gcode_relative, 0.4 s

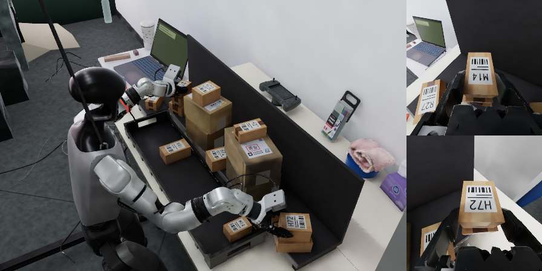R 394 -387 118, 74 -47 -47, -53 -85 0, 60. L 413 348 149, 77 45 -46, 50 -87 -1, 44. Camera -117 -874 994, 35 69 -64, 89 -46 -1

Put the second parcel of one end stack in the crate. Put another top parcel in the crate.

T1 G91 G1 X-0.5 Y0.4 Z16.1 A-0.1 B-0.1 C0.0 S50.0
T2 G91 G1 X0.0 Y0.0 Z16.6 A-0.1 B0.0 C0.1 S34.3
